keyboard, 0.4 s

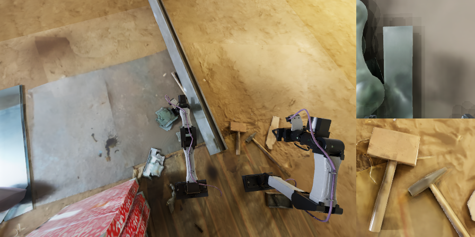R 563 786 179, -4 89 45, 100 0 10, 90. L -32 1177 440, -41 88 24, 73 16 66, 41. Camera 1204, 0 95 30, 100 0 0

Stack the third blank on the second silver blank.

L> x1
